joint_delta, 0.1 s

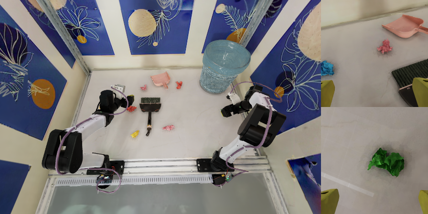R joints -33 99 68 -51 -17 -51, 307 -444 68, 26 17 -95, 36 -93 -7, 84. L joints -10 79 36 18 9 4, 401 209 146, 85 -30 -44, -33 -95 1, 83. Camera -108 -5 846, 51 0 -86, -2 -100 -1

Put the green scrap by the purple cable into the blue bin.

R523458461568552678499 L500500500500500500499
